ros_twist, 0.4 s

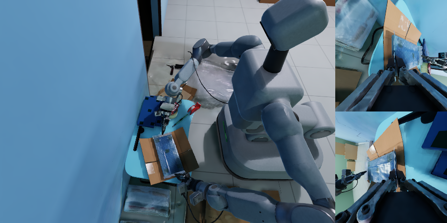R 470 53 40, 20 73 -65, 22 -68 -70, 4. L 389 315 40, 59 -47 -65, 22 -69 70, 4. Camera 433 573 1082, 0 -55 -83, -100 -1 0

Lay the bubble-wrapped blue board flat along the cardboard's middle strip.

right_twist: {linear: {x: 0.001, y: 0.000, z: -0.015}, angular: {x: 0.00, y: 0.00, z: 0.03}}
right_gripper: {position: 0.000}
left_twist: {linear: {x: -0.005, y: -0.004, z: -0.015}, angular: {x: 0.00, y: -0.01, z: 0.03}}
left_gripper: {position: 0.000}
